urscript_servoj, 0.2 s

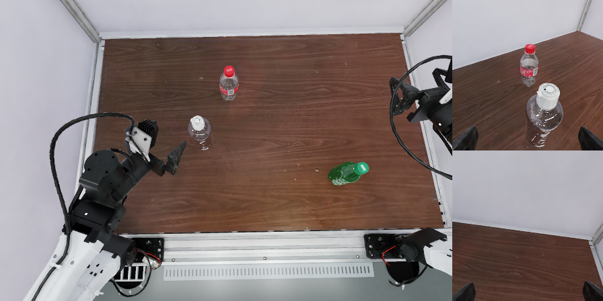R joints 19 67 63 -17 9 2, 375 -295 317, 93 15 -34, 17 -98 3, 93. L joints -19 51 30 1 16 4, 294 252 211, 77 -55 -32, -57 -82 3, 93. Camera 105 109 786, 25 0 -97, -2 -100 -1
servoj([0.3398, 1.1623, 1.1050, -0.2953, 0.1604, 0.0354]) # right
rq_move(0) # right
servoj([-0.3315, 0.8823, 0.5293, 0.0139, 0.2707, 0.0625]) # left
rq_move(0) # left

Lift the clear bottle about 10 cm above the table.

servoj([-0.3204, 0.8805, 0.4834, 0.1107, 0.3752, 0.0976]) # left
